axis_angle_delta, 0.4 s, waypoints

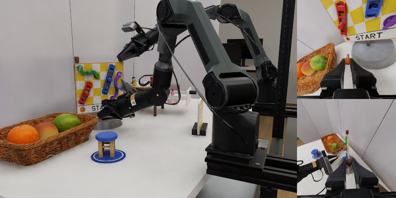R 482 7 254, 44 76 -48, 87 -50 0, 16. L 459 160 59, 91 14 -39, -5 -90 -43, 14. Camera -123 877 282, 48 -86 -18, -87 -49 0

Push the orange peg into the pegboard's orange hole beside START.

right position: 0.8 -0.3 0.0; gripper: 0.0
left position: 0.0 0.0 0.0; gripper: 0.0
